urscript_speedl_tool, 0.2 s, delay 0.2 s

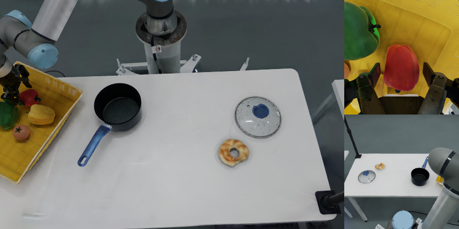R -568 938 558, 1 100 0, 13 0 99, 74. Camera 1000, -1 89 45, 100 1 0

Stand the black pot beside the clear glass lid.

speedl(in_tool([-0.065, -0.036, -0.212, -0.01, 0.04, 0.11]), a=5)
rq_move(140)
